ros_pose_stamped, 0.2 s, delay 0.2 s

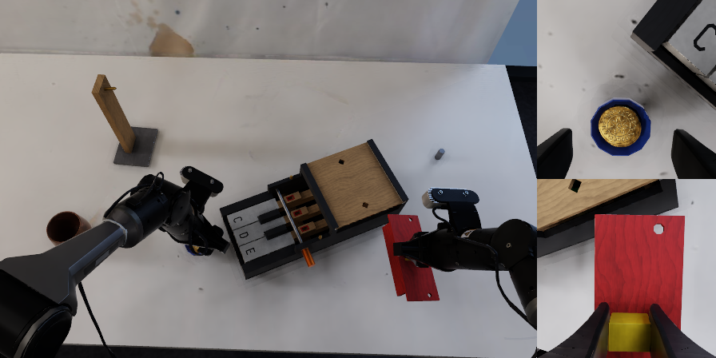R 239 -234 154, 28 32 -91, 11 -95 -30, 26. L 282 156 78, 11 -6 -99, -47 -88 0, 68. Camera -7 6 875, 46 2 -89, 3 -100 0
right_pose: {position: {x: 0.2391, y: -0.2341, z: 0.1545}, orientation: {x: -0.976, y: -0.033, z: -0.150, w: 0.157}}
right_gripper: {position: 0.0257}
left_pose: {position: {x: 0.2818, y: 0.1557, z: 0.0776}, orientation: {x: 0.968, y: -0.242, z: 0.062, w: 0.015}}
left_gripper: {position: 0.0677}

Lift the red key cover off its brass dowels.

right_pose: {position: {x: 0.2451, y: -0.2698, z: 0.1092}, orientation: {x: -0.971, y: 0.016, z: -0.157, w: 0.178}}
right_gripper: {position: 0.0000}
left_pose: {position: {x: 0.2819, y: 0.1557, z: 0.0775}, orientation: {x: 0.968, y: -0.242, z: 0.062, w: 0.015}}
left_gripper: {position: 0.0676}
